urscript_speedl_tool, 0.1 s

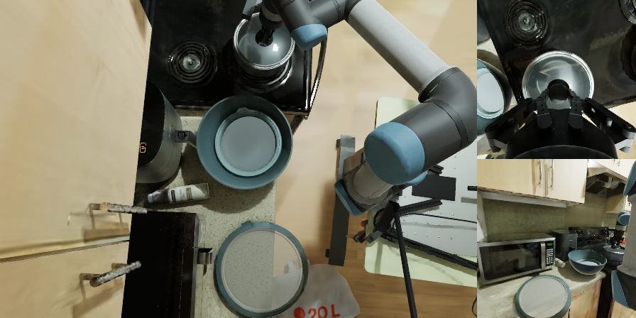R 79 1134 565, -9 100 2, 32 1 95, 41. Camera 1325, 0 99 16, 100 0 0

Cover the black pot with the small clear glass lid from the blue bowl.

speedl(in_tool([0.002, 0.001, 0.005, 0.00, 0.00, 0.00]), a=5)
rq_move(248)
